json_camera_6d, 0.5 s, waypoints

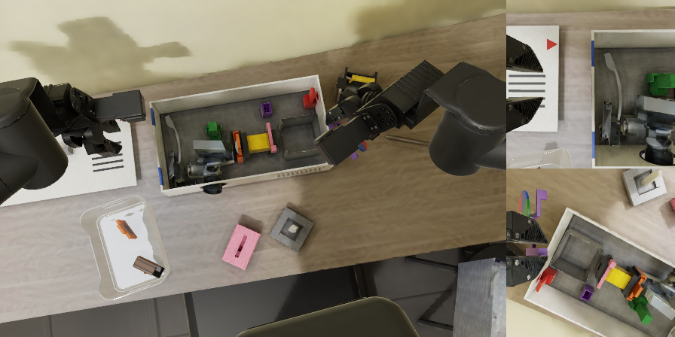R 155 -89 834, -22 6 97, -59 -81 -8, 16. L -282 -61 886, 9 14 99, 15 98 -15, 32. Camera 990, 0 -17 -99
{"right": {"position": [0.155, -0.089, 0.834], "rotation": [-0.780, 0.589, -0.211, -0.587, -0.806, -0.077], "gripper": 0.016}, "left": {"position": [-0.282, -0.061, 0.886], "rotation": [0.984, -0.163, -0.072, 0.151, 0.977, -0.149], "gripper": 0.032}}

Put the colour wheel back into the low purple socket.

{"right": {"position": [0.079, -0.140, 0.845], "rotation": [-0.787, 0.198, -0.584, -0.293, -0.953, 0.073], "gripper": 0.000}, "left": {"position": [-0.458, -0.042, 0.921], "rotation": [0.987, -0.161, 0.005, 0.160, 0.974, -0.161], "gripper": 0.032}}
